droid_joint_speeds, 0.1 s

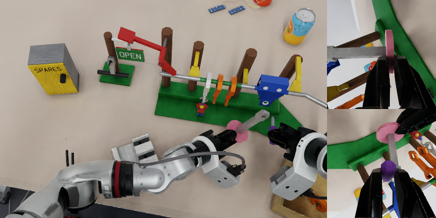R joints -120 -90 123 15 -42 -51 -4, 327 -224 145, 50 40 -76, 3 87 48, 14. L joints -61 4 -66 14 55 28 -32, 344 -153 72, 68 -61 -42, -17 42 -89, 7. Camera 75 -59 662, 45 10 -89, 22 -97 0

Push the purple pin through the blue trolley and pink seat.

[0.19, 0.30, -0.01, 0.99, -0.26, -0.65, -1.04, 1.00, -0.04, -0.08, 0.05, 0.53, -0.14, -0.27, 0.37, 1.00]
